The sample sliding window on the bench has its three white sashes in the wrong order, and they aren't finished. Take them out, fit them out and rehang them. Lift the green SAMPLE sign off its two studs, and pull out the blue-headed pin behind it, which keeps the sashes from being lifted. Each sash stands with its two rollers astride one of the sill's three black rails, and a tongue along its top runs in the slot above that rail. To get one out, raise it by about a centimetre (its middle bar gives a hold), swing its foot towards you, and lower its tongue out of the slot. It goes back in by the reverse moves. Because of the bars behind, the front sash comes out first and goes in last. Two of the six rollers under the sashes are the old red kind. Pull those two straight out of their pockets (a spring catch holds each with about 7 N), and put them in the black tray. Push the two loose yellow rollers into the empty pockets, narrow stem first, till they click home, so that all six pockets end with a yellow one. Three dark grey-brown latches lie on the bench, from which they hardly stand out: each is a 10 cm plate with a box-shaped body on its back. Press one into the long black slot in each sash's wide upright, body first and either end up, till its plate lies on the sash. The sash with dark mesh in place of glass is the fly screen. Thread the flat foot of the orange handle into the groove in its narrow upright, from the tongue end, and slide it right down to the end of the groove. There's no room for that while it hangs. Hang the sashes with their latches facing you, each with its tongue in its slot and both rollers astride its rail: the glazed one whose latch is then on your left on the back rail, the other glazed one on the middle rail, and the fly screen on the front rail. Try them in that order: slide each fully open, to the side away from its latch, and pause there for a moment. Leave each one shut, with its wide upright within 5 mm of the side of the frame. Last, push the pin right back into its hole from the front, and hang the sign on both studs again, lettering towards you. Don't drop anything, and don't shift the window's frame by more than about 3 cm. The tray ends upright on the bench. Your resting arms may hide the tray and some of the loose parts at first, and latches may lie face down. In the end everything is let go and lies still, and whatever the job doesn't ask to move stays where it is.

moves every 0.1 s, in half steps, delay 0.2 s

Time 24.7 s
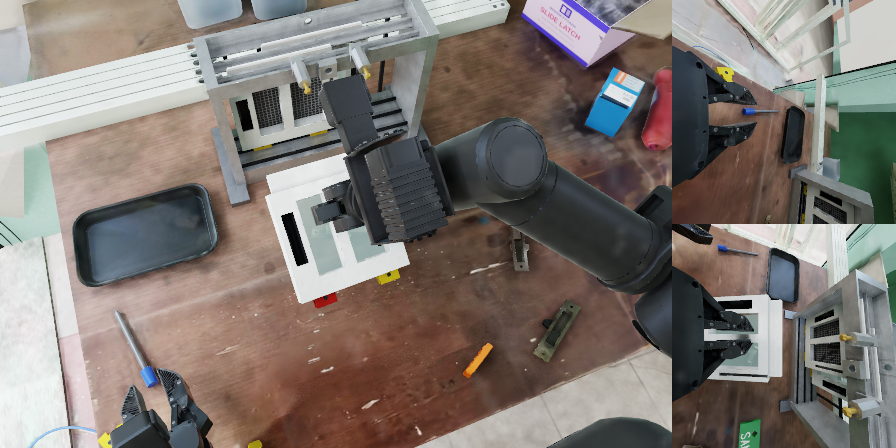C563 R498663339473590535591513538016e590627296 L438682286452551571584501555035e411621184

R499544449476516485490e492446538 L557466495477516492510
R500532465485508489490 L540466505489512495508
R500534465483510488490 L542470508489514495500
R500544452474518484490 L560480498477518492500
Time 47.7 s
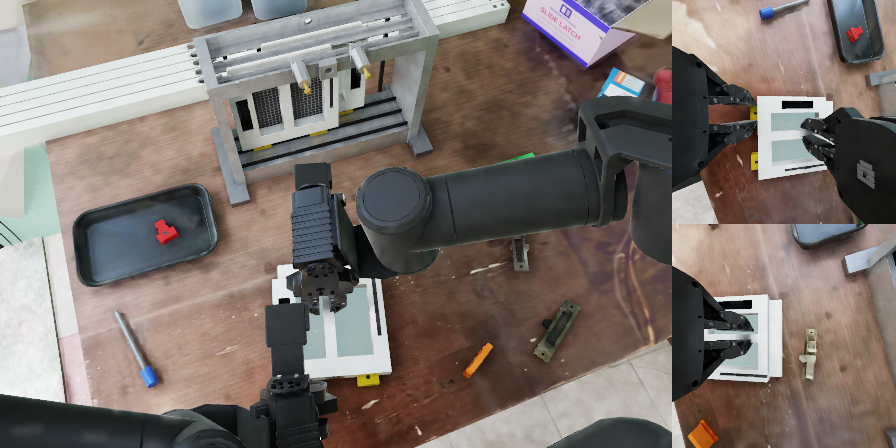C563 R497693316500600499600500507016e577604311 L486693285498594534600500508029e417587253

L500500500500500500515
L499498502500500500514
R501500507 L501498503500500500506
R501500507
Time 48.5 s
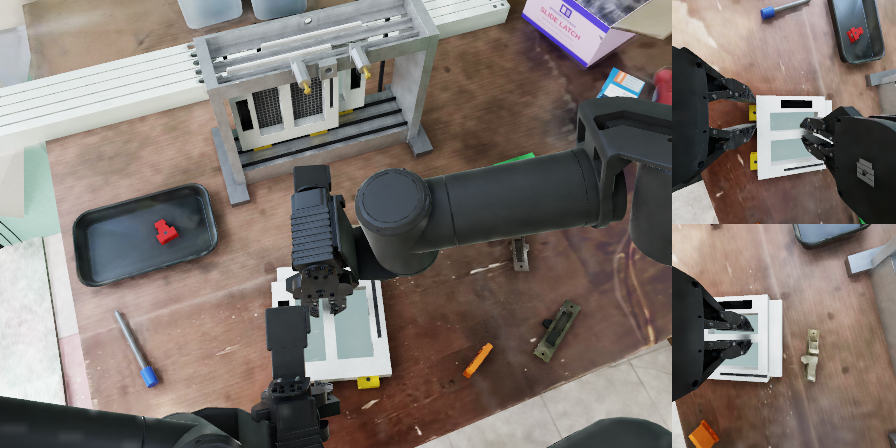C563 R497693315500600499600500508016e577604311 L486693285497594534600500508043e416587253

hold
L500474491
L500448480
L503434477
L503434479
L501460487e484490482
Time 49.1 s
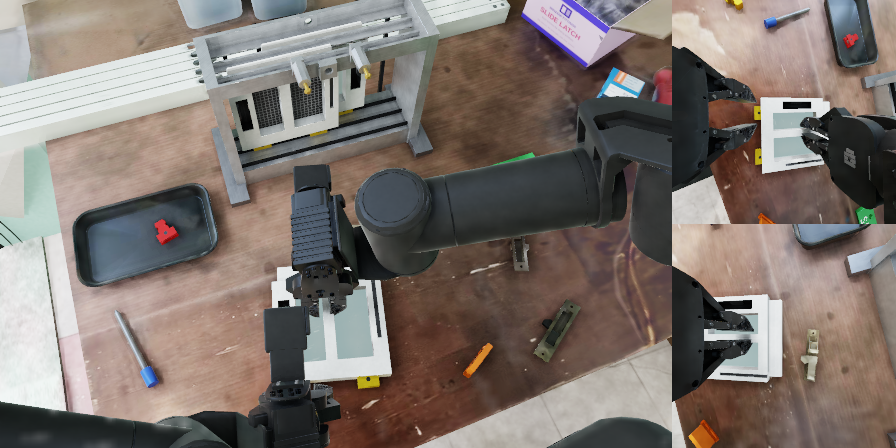C563 R497693315500600499600500508016e577604311 L486687282497594534600500508043e415584252

L501484498e490502487
hold
hold
hold
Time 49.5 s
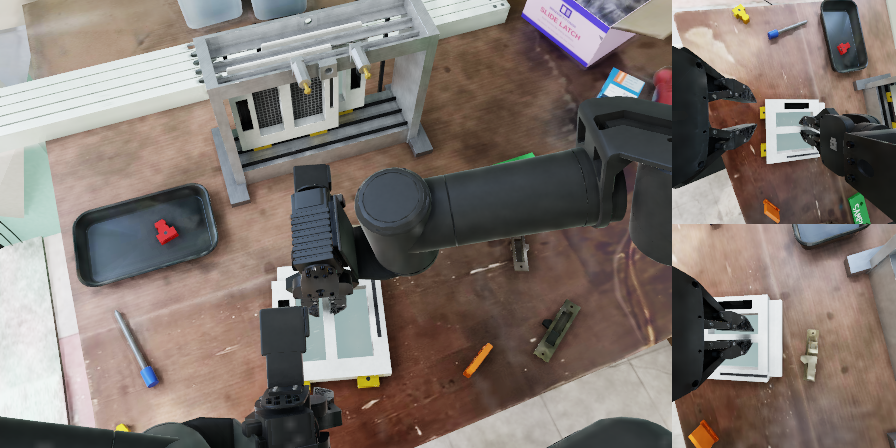C563 R497693315500600499600500508016e577604311 L487680280498594534600500507043e412581249

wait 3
L480480495
L460458491
L449446491
L450446493
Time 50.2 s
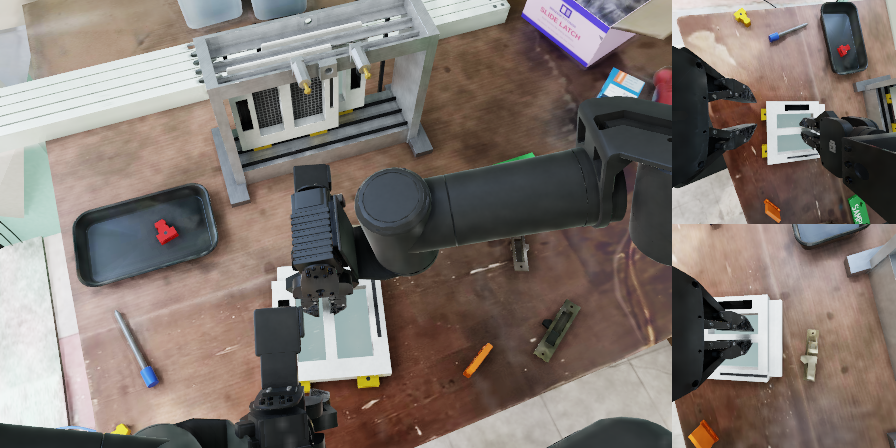C563 R497693315500600499600500508016e577604311 L485679280498594534600500507043e411581247

L470466498
L490486502e489498480
Le496508494
hold
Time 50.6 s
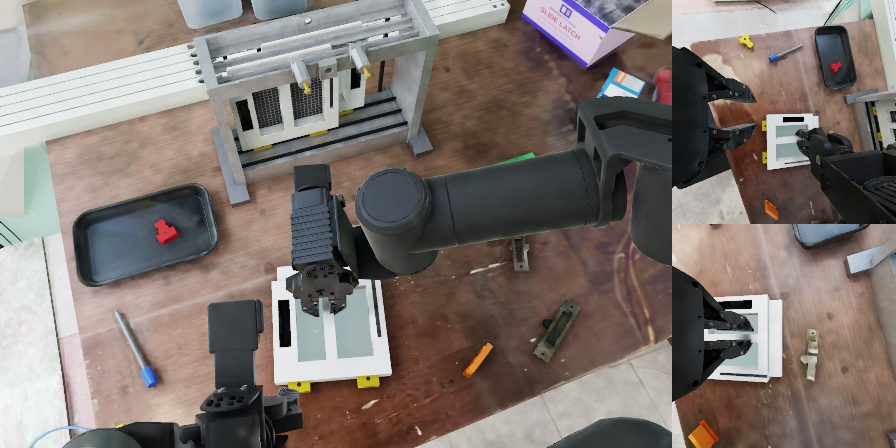C563 R497693315500600499600500508016e577604311 L477670278497594534600500508043e404572235

hold
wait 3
R501470503504496502490
R504440506505494502490
R502428510505494502490
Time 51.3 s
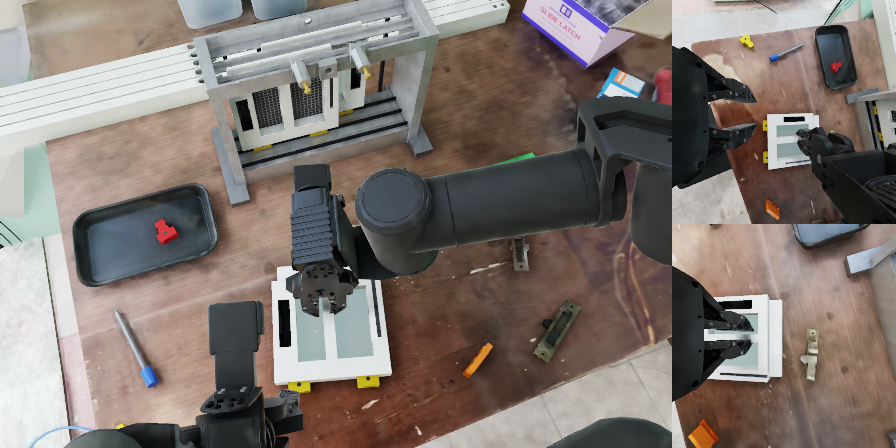C563 R497692315500600499600500508016e577603311 L477670278498594534600500508043e404573235

R507440518515486507490e526454511
R511452525522478510490e535452509
R518462528525474509490
R517470530525474509490
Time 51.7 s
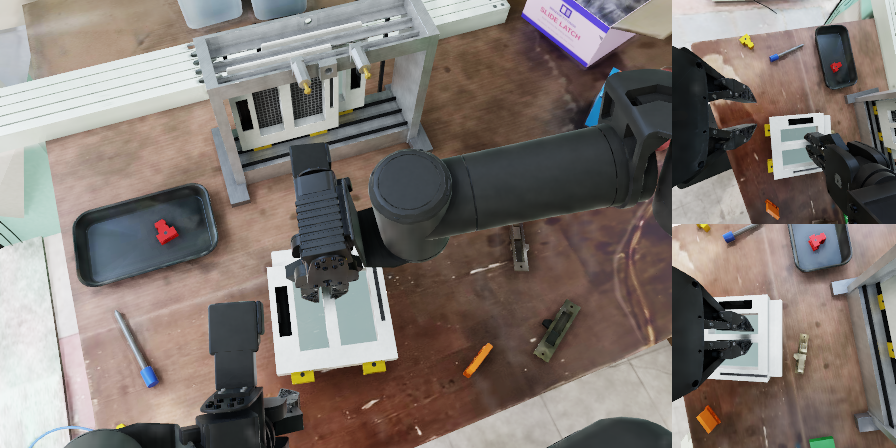C563 R497680318496600507599502516016e581597312 L477670278498594534600500508043e404573235

R517474525525474509490
R519474526525474509490
R519474526524474511490
R519474526524474511490
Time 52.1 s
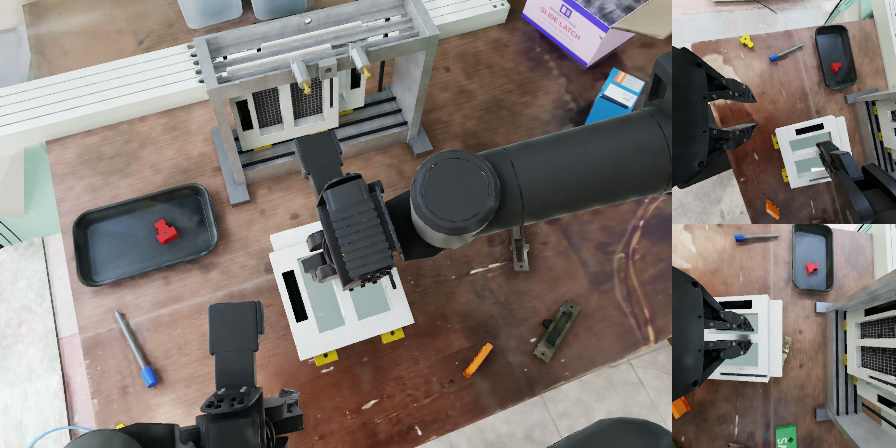C563 R499674324486596524594504535016e589591313 L477670278498594534600500508043e404573235

R518476523523476508490e546478490
R516480518519480506490
R513484515515484505490
R510492507507492503490
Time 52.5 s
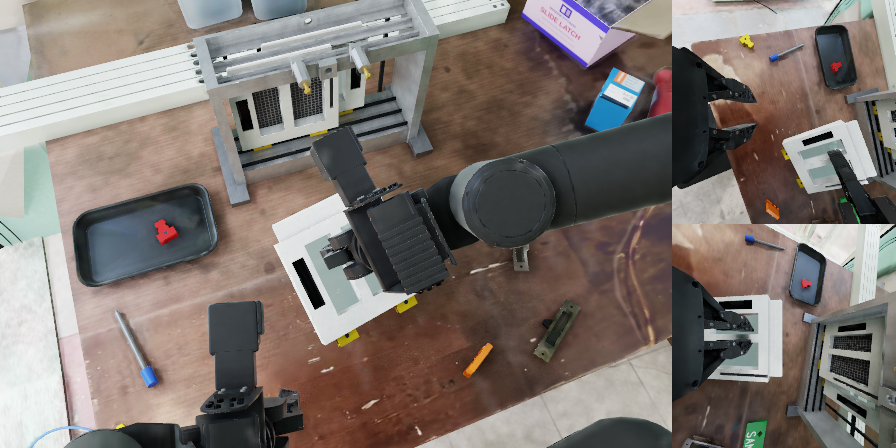C563 R502669329474589536586504552016e598587311 L477670278498594534600500508043e404573235

R508494506505494502490
R507492508507492503490
R509492510510490502490
R509492509510490502490
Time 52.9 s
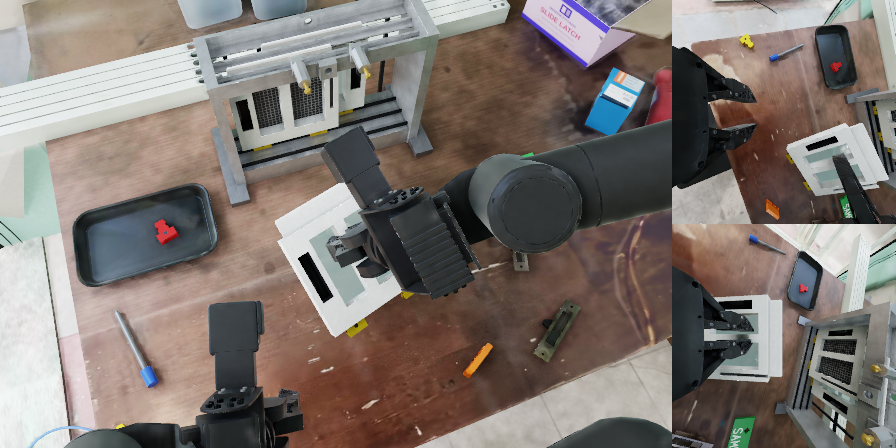C563 R503667331469586540582502557016e602586310 L477670278498594534600500508043e404573235

R509492509507492503490 Le496508494
R508494506505494502490 Le496508494
R505496504
R503500499
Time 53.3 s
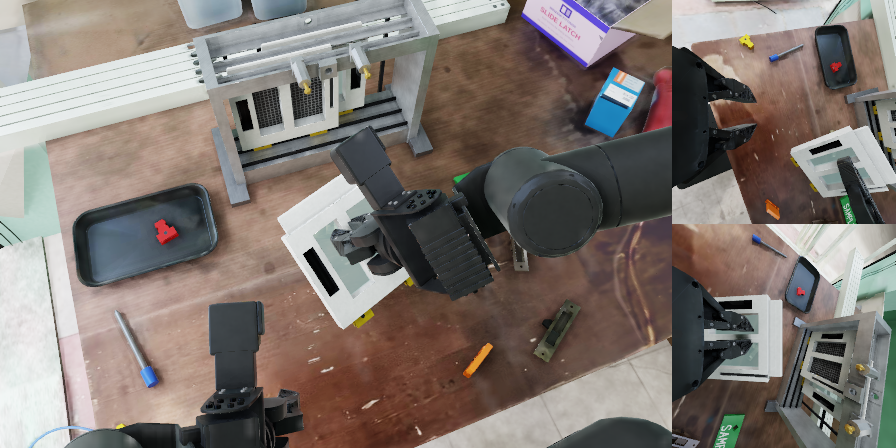C563 R504665334464582544578500563016e606585308 L477670278497594534600500508043e403574234

hold
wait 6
R492508483496492494490 L472494490
R485514465492484488490 L443488481
R478516457491480485490 L429482477
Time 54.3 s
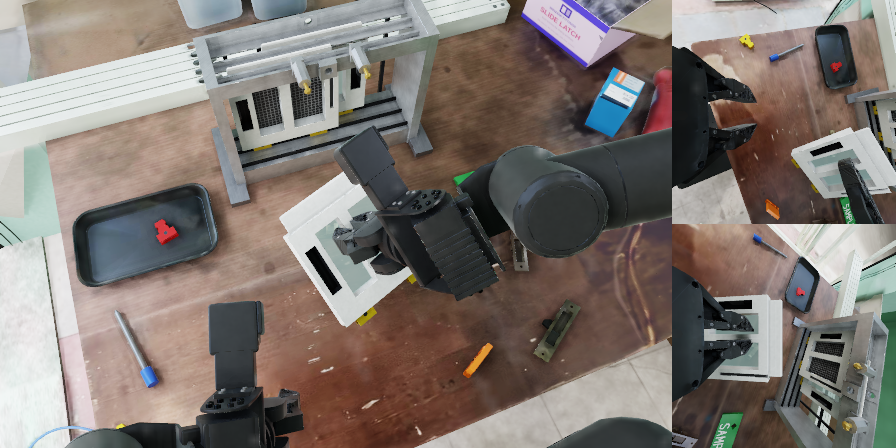C563 R504665333464583543576500564016e606585308 L476670278498594534600500507043e403574232

R484508477495488491490 L456488485
R486508478495488491490 L458488486e485512421
R483514468493484486490 L446486478e486522395
R478518457491480485490 L432480481
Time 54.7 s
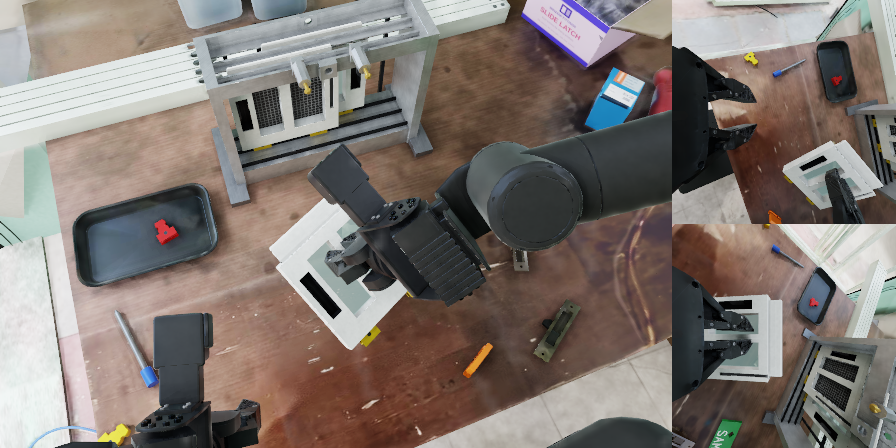C563 R502667327467587535569497572016e601583311 L465667274497594534600500507043e397573215

R483510475495488491490 L456486491
R482514468493484486490 L484494502
R476522450489476480490
R478514462493482486490
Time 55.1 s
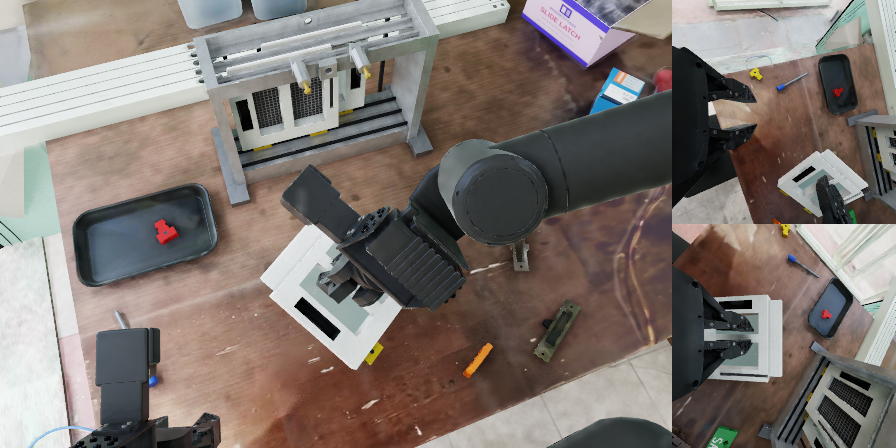C563 R499670320471592527560495580016e593582313 L455665271497594534600500508043e396577198

R479514464493482486490
R478522451489476480490e424502503
R468526433486470476490e402504500
R465526436486470476490
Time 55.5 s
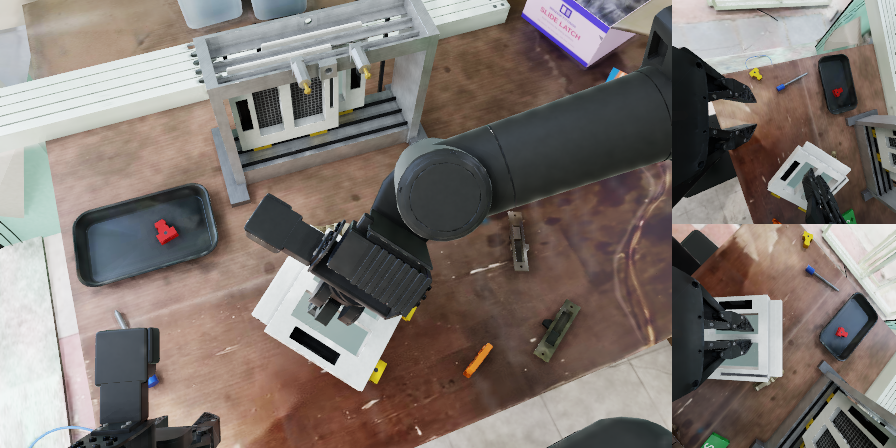C563 R495674311480596517547494588016e580580314 L455665271497594534600500508043e396577198

R467528437486470476490
R472530444488474477490
R481520463491482485490
R489528480496490494490e465532489
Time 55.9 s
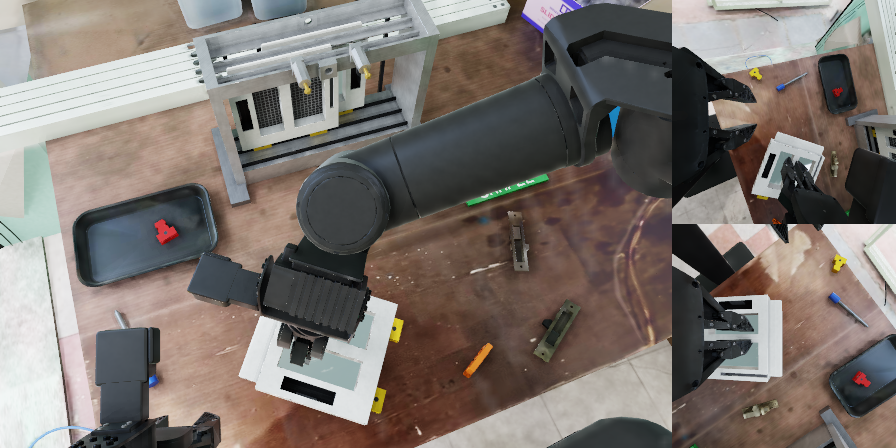C563 R489680298494600504527497596016e561581313 L456665271497594534600500508043e396577198

R495536491498496495490e484544493
R497538483495498496490
R494530484
R497524488498498499490
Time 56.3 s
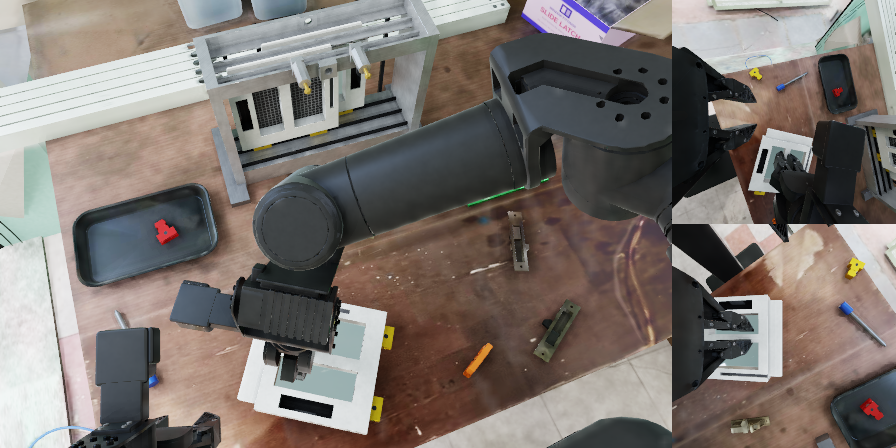C563 R487685295499600502520499598016e553585311 L456665271497594534600500508043e396577199

R498518490497498497490
R497516492
R498512495e498526495
R501512494e503530497
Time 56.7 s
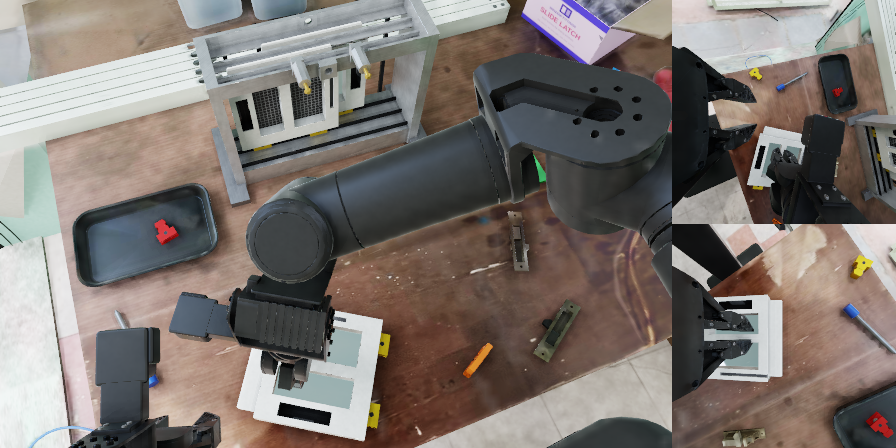C563 R487690293500600500519500598016e551589310 L456665271497594534600500508043e396577199

R500514491
R502516496
R501510498
R499504497
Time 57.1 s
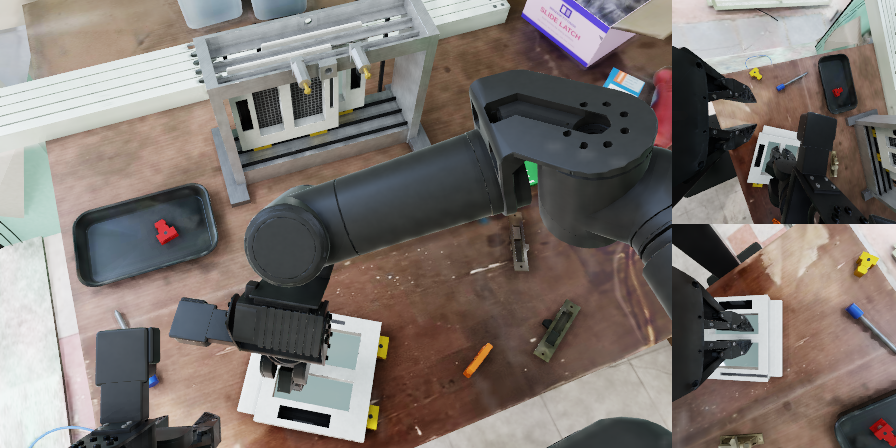C563 R486692293501600501518499598016e551593309 L456665271497594534600500508043e396577199

hold
hold
hold
hold
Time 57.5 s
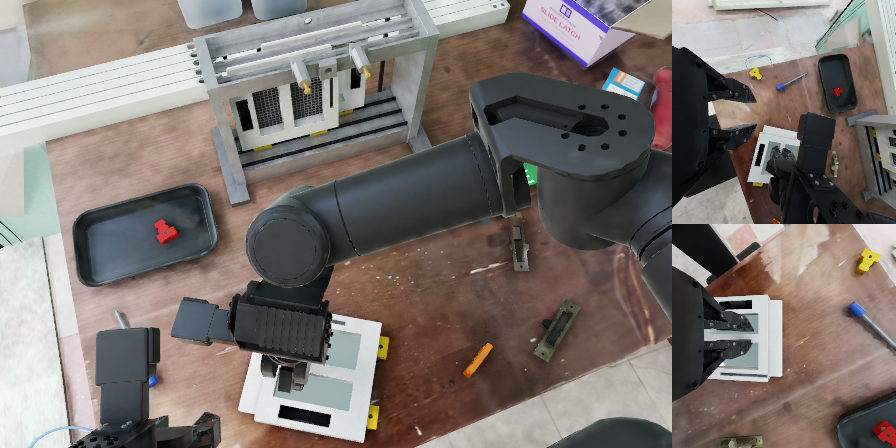C563 R487693293501600500519500598016e551593309 L456665271497594534600500508043e396577199

R501500498500498500517
R500500500500498500517
R500500500500500500515
R502500501500500500507
R503458503
R504418506e520466513
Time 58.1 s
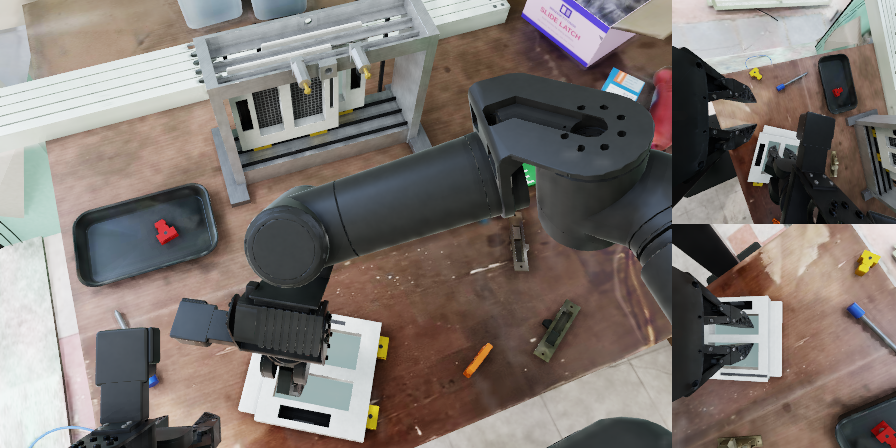C563 R486693293501600500518500598031e551593309 L456665271497594534600500508043e396577199

R511428540503496512508e555480520
R521462560501494522508
R530482555499496517507
R527492552499494517500
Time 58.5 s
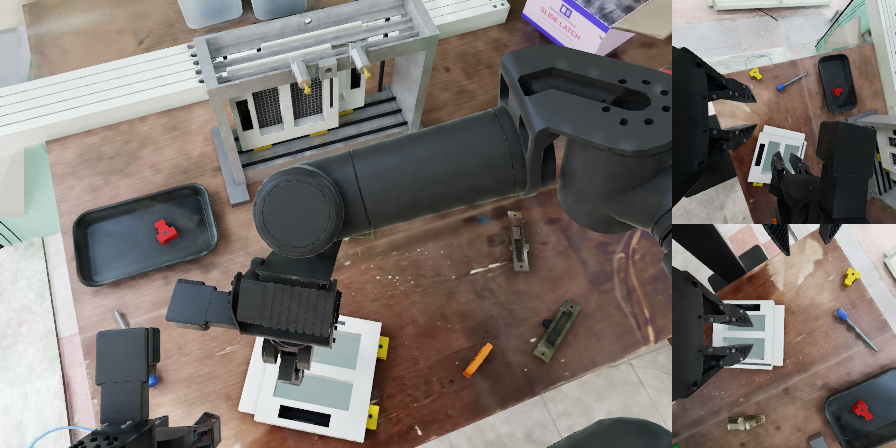C563 R488682297496600501516500599036e557590311 L456665271497594534600500508043e396577199

R529500559501492522500
R535504559500496520500
R535504555500494520500
R533506559501492522500
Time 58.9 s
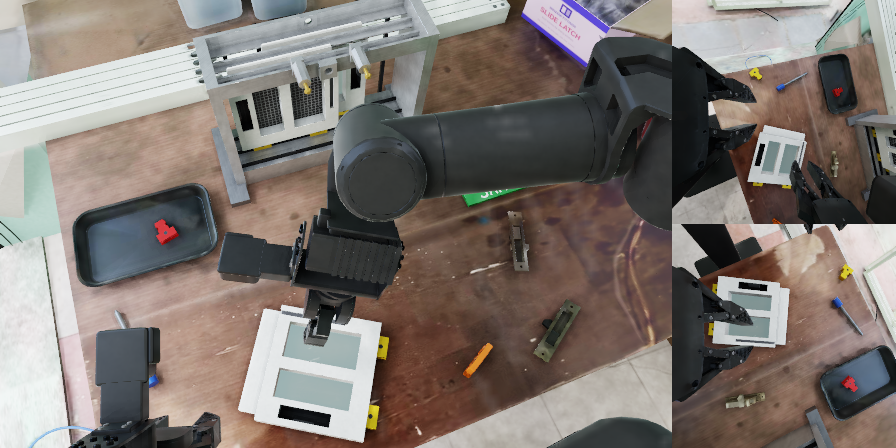C563 R493680309482598501511501599040e574592313 L456665271498594534600500508043e396577199

R534506557500494520500e587492491
R536506558500496520500e580486488
R537506565502494521500
R540508562501494518500
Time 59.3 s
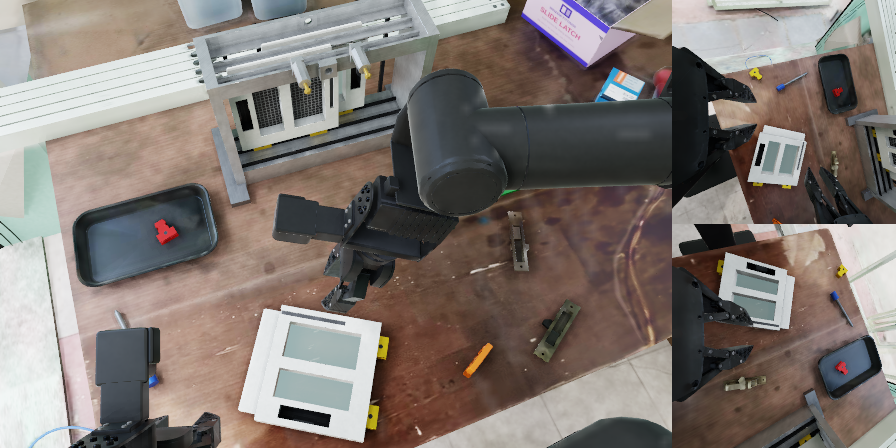C563 R498681321466594500505502600040e591594312 L456665271498594534600500508043e396577199

R540508557501494518500
R539510559501494518500
R540512557500496515500
R528510535500498509500
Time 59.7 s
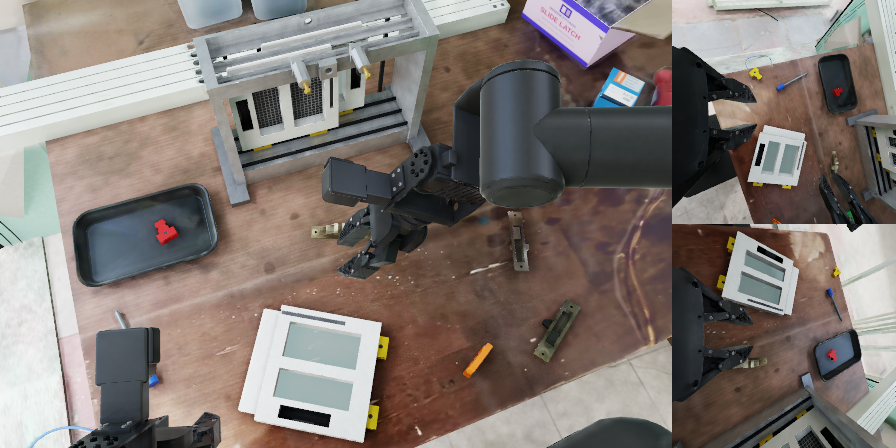C563 R503681333453588498499501600040e605592308 L456665271498594534600500508043e396577199

R522508529500500509500
R518506528500498511500
R526510531499498506500
R520508524500498504500
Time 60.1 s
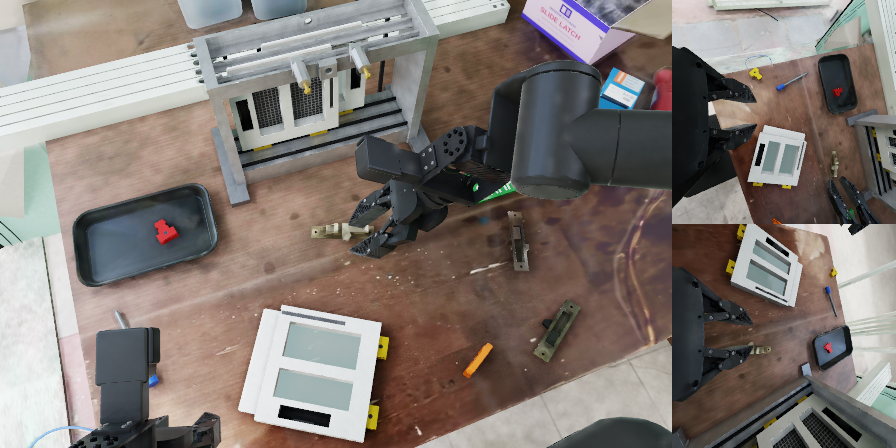C563 R507682341445583497496501600040e611593305 L456665271498594534600500508043e396577199

R513506519500500504500
R515506515500500504500
R513506515500500504500
R513506515498500504500
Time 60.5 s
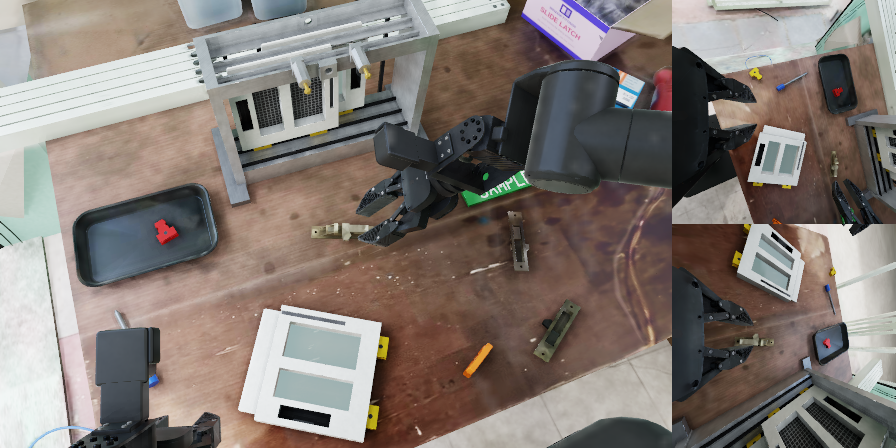C563 R510683345441581496494500600040e613594304 L456665271498594534600500508043e396577199

R513506515498498504500
R512504512
R510504507
R505504502
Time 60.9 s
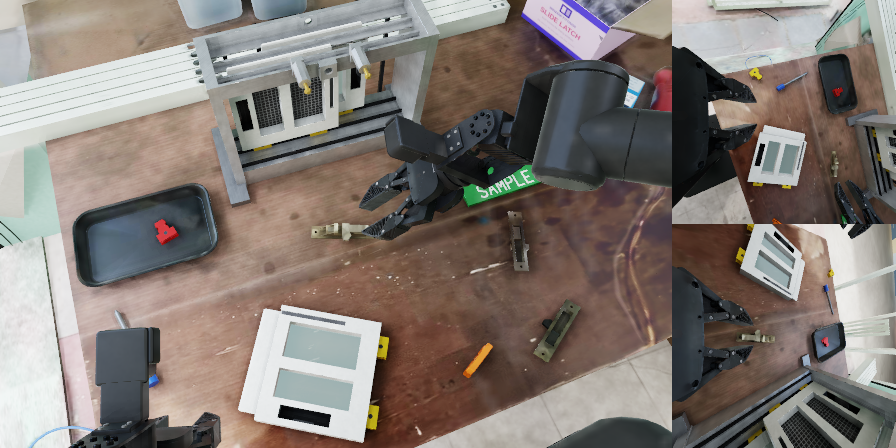C563 R511683348439579495493500600040e613594303 L456665271498594534600500508043e396577199

R505504502e504508495
R504502500
hold
hold
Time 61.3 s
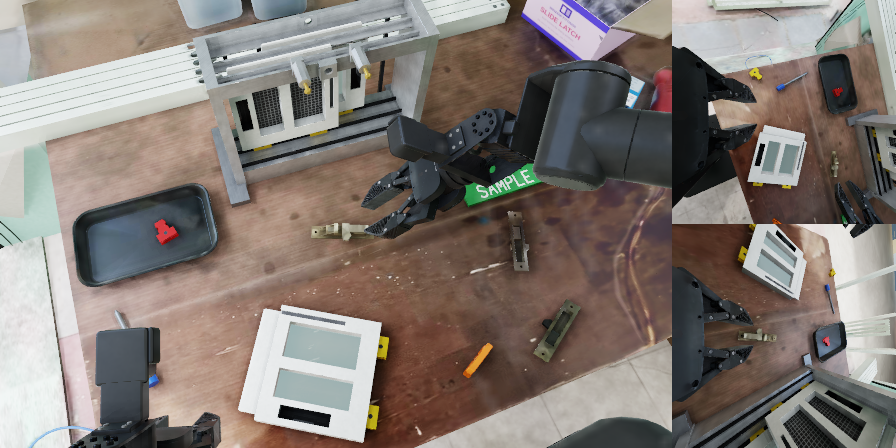C563 R512684348439579495493500600040e613595303 L456665271498594534600500508043e396577199

hold
hold
hold
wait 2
R486526496502508501500 L511496509512510503500
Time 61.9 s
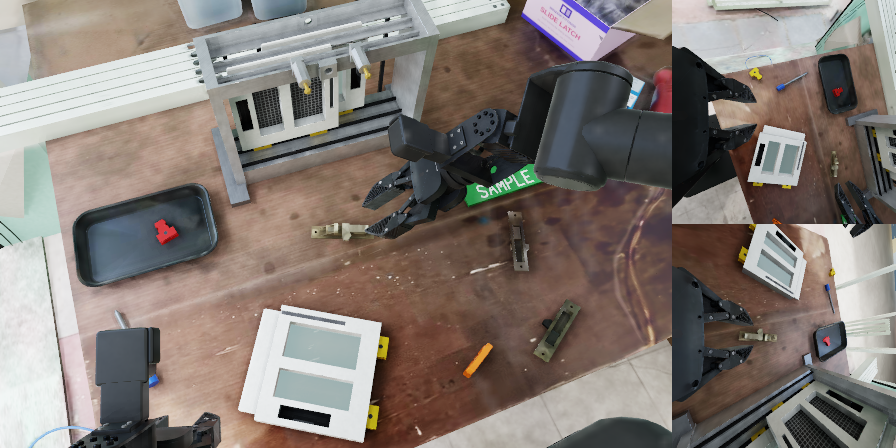C563 R512684348439579495493500600040e614596303 L456665271498594534600500508043e396577198

R471552491502516501500 L520492518522520505500
R471550481498512499500 L523494508516516503500
R480530487 L523494508517516506500
R485516500 L528492517524524506500
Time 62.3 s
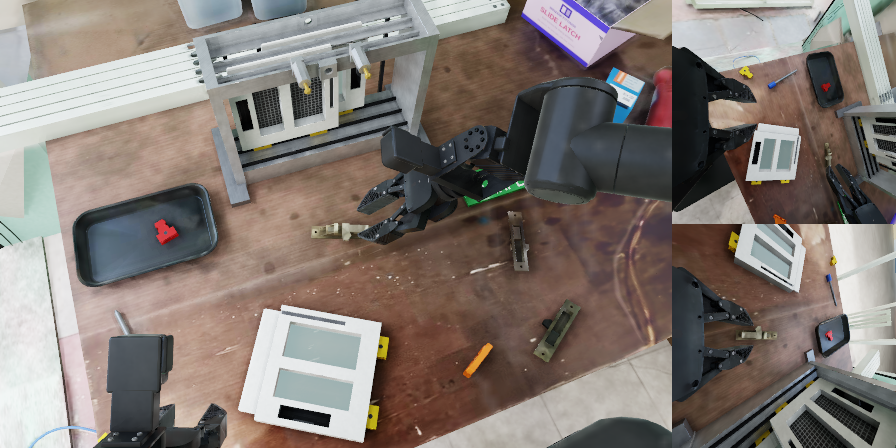C563 R509689348438579501500499600040e612598303 L458664273498590543600502500043e396578198

R488510501499500502460 L535494515525528507500
R491504500499500502460 L532492517525526507500
R497500501500500500469 L535492515525526507500
R498500499500500500486 L532492517525526507500
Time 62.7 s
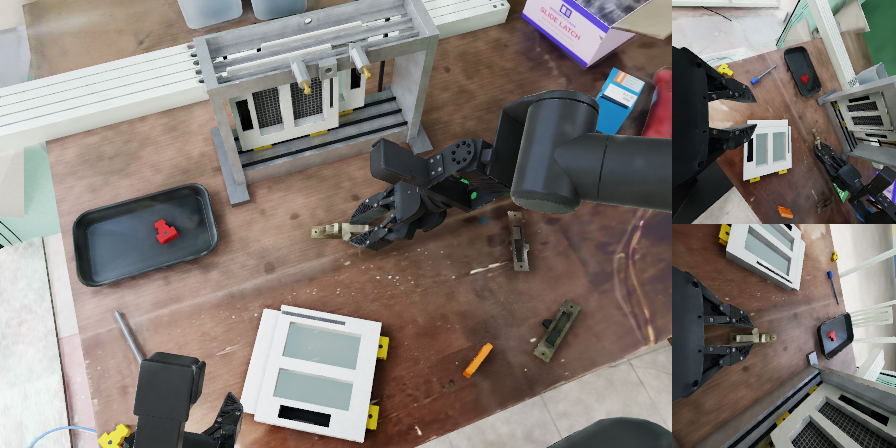C563 R507692347438579501501500600023e610600304 L463661278502581559598509484043e396580197

R498500499500500500486 L533496515525526507500
R498500499500498500486 L531494514525526507500
R499470497 L528498510520522505500e502520486
R501440494497500501490 L520498509518516504500
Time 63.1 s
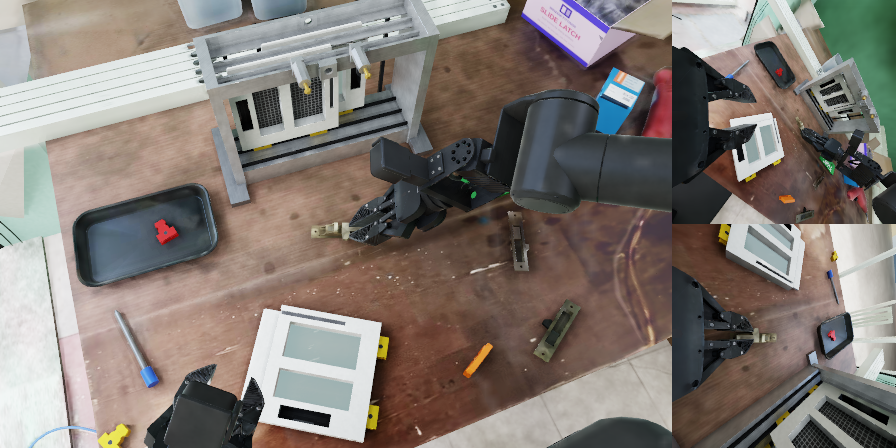C563 R507693347438579501501500600015e610601304 L468659283509569572593519470043e396582196

R501420498497500501490 L517498510517516506500
R500442504 L511500505510510502500
R507448490488498501490 L513500506510510502500
R518444471476496500490 L517494512515514505500
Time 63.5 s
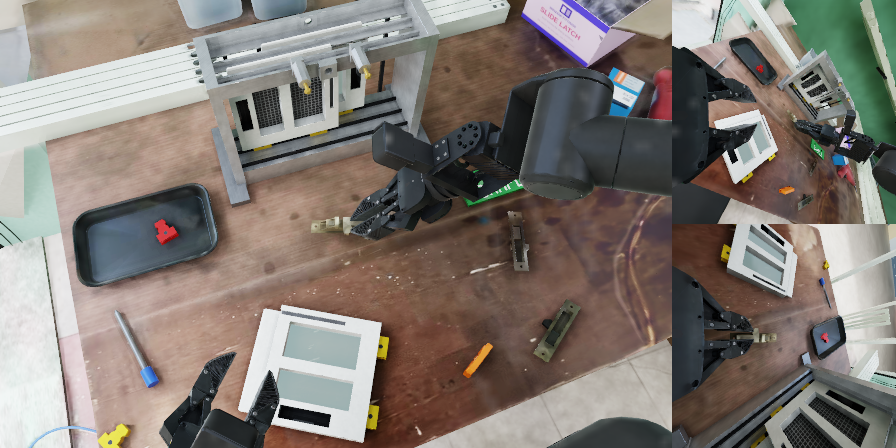C563 R507683346439579499501502600015e612596304 L474658286519558579587528459043e396585194

R520434474478498499490 L519498511517516506500
R519434471478498501490e516484494 L521498512517518506500
R521438463473496501490e513488495 L523498512519520506500
R518448471476498500490 L518498513517518506500
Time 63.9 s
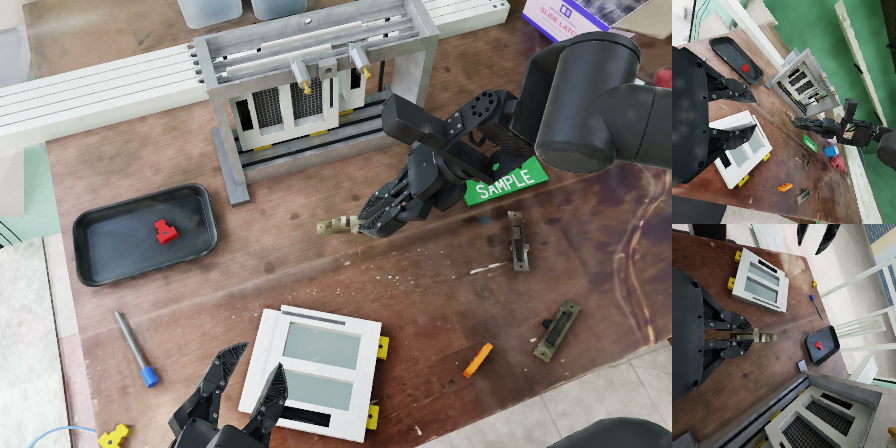C563 R510672340439578485499517598015e614591303 L477656288525549584581536454043e396586195

R518448471474498499490 L519500511517518506500
R522442466470498500490 L522496514521520507500
R518454480478500501490 L517500510515516505500
R513460480474504499490 L520498513517518506500
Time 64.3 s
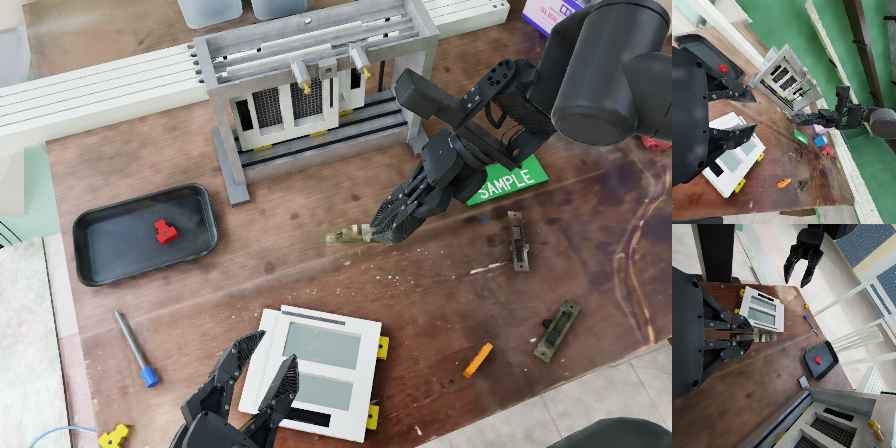C563 R514662331440573468496537593015e616589303 L482654292535538586573547450043e396587198

R515458472464506497490 L527494519525524507500
R508458473462508496490 L530494520527526508500
R504464476465508495490 L528496521526526510500
R501474478463510494490 L530492522528526510500
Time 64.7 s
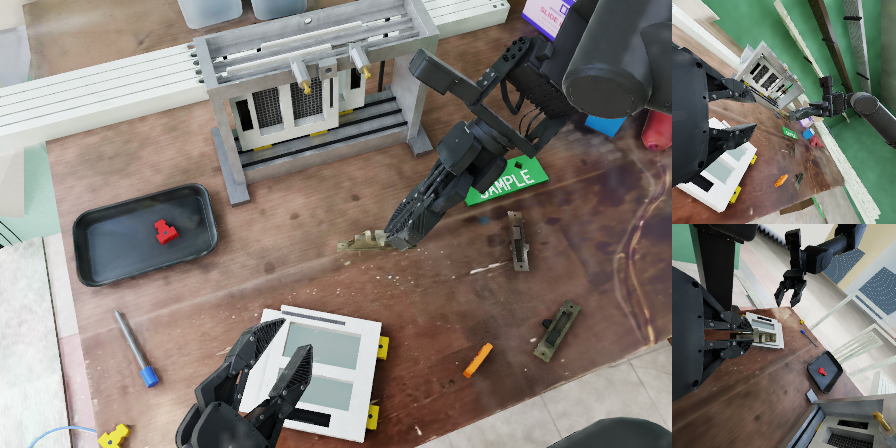C563 R517654325440565453499558582015e615586304 L487652295547526584563558447043e396587205

R499478482463512494490 L527492523529526509500
R498484484463514494490 L530492522527526508500
R497488483463514494490 L529492524527526508500
R496494485462516492490 L529490524529526509500e515512546
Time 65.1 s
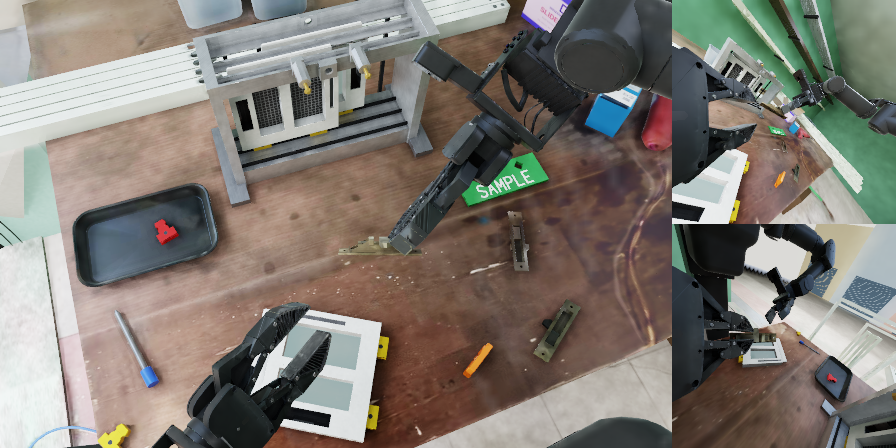C563 R518648320438553442507577563015e611586306 L494650299562513578549572450043e398588215

R495498487462516492490 L529490524529526509500e515514546
R493502490465516491490 L515496515517514506500
R491504491465516491490 L505498509505504502500
R491504491465518491490
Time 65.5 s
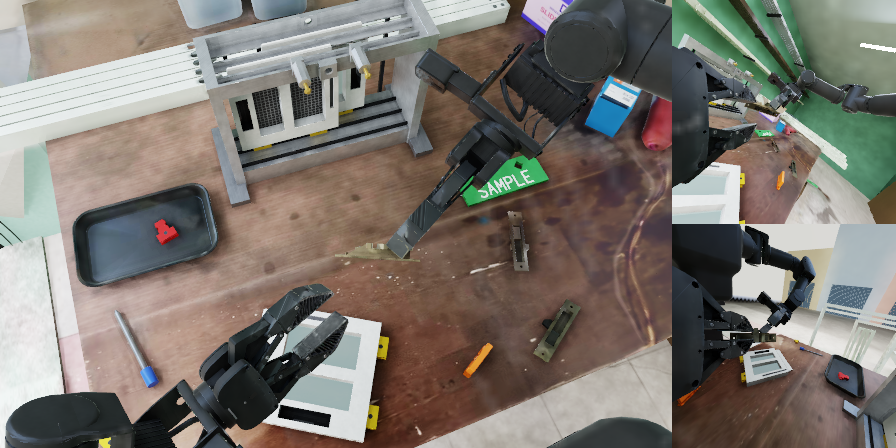C563 R517646317434540437517590539015e607589308 L499648303574503567536583457043e400590224

R493506492463518490490
R492506494463518490490
R490508493465518491490
R492508494465518491490e480500506
